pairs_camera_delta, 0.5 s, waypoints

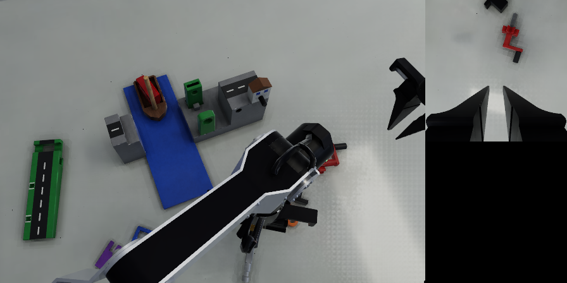R 321 -20 574, -21 57 79, -40 -79 46, 19. L 73 139 570, 3 47 88, -98 -16 12, 18. Camera 636, 0 -42 -91

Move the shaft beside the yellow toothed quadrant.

R: position x=+1 y=+0 z=+0 rotation rx=+0.1 ry=+0.1 rz=+0.2 grip=+1 | L: position x=+6 y=+4 z=-7 rotation rx=+2.4 ry=+6.4 rz=+20.9 grip=-18
